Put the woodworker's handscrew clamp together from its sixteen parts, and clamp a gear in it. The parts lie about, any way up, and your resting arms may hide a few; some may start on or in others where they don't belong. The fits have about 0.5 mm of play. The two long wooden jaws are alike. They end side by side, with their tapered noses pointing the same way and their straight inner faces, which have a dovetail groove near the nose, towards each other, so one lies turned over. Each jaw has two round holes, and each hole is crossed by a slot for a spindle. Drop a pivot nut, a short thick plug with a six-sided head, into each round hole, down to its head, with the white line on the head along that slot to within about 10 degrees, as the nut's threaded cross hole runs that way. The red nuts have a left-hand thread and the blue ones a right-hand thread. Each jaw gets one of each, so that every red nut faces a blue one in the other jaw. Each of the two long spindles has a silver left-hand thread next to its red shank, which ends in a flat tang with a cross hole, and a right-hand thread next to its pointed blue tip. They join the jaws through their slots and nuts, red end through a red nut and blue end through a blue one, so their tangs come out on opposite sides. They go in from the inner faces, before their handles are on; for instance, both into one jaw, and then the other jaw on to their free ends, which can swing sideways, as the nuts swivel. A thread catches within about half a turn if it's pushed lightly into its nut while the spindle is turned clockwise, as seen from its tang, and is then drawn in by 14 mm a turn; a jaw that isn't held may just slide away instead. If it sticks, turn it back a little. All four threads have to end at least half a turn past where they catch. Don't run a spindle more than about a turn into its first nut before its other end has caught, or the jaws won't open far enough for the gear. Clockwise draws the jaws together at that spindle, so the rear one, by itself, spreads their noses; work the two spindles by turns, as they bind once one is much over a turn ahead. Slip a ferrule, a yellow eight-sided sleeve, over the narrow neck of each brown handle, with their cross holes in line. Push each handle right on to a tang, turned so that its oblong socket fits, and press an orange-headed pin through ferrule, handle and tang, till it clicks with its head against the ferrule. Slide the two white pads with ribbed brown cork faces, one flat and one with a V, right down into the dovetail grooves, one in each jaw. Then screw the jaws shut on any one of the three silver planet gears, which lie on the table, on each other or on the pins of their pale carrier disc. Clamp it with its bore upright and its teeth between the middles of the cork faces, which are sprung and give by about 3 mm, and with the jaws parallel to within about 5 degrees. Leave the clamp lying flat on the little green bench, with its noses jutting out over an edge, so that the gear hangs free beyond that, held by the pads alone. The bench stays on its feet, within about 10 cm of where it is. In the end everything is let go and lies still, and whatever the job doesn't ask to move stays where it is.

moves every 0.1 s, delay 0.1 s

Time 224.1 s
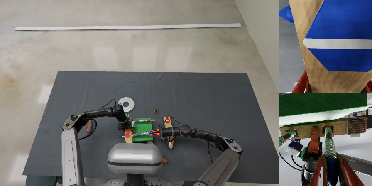C560 R510763325403523496504498400013 L477775331522594476598479505046

R492503499547488504490
R492503500547489504490
R492502499547489504490
R492502499547489504490
R492501500547489504490
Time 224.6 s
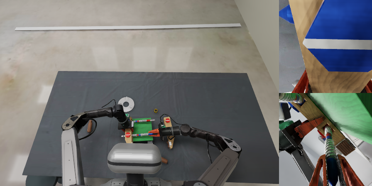C560 R510764325403523495521577440013 L477775331522594476598478505046

R492501500547489504490
R492501500548489504490
R492500500548489504490
R492500500547489504490
R492499500548489504490
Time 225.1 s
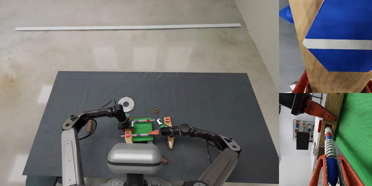C560 R509764325403523496521594528013 L477775331522594476598478505046

R491499500548488504490
R491499499547488504490
R492498499527493503490
R492498498506498501490
R492499498
